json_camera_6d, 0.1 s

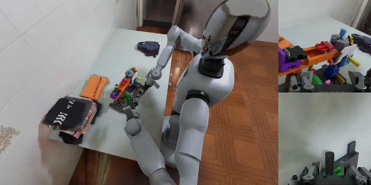R -32 65 1163, -60 74 31, -34 12 -93, 36. L -68 30 917, -15 -53 83, 91 -40 -9, 67. Camera 1041, 0 -57 -82
{"right": {"position": [-0.032, 0.065, 1.163], "rotation": [0.725, 0.663, -0.183, -0.341, 0.116, -0.933], "gripper": 0.036}, "left": {"position": [-0.068, 0.030, 0.917], "rotation": [-0.381, -0.746, -0.546, 0.912, -0.401, -0.089], "gripper": 0.067}}

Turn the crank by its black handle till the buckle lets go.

{"right": {"position": [-0.016, 0.047, 1.155], "rotation": [0.728, 0.660, -0.184, -0.342, 0.117, -0.932], "gripper": 0.037}, "left": {"position": [-0.068, 0.030, 0.917], "rotation": [-0.381, -0.746, -0.546, 0.912, -0.400, -0.089], "gripper": 0.067}}
